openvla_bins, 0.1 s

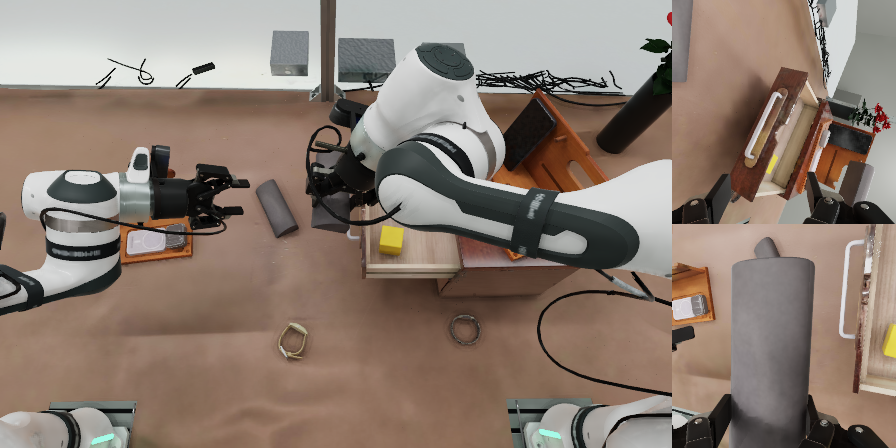R -7 -36 758, -37 42 83, 93 16 33, 63. L -189 -53 843, 85 -5 53, 32 -75 -58, 66. Camera 1021, 2 -45 -89

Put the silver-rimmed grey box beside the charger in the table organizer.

128 128 128 128 128 128 69 137 125 121 135 139 132 189
